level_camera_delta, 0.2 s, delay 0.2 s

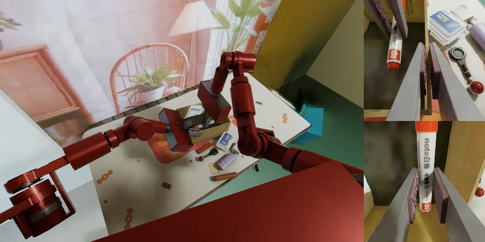R 104 605 466, -11 99 -5, 38 -1 -92, 14. L 71 599 409, 73 61 30, 34 6 -94, 4. Base. Head -17 51. Camera 691, 0 79 62, 100 0 0

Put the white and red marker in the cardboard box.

R494549485498505499486 L500500500500500500496 E500500
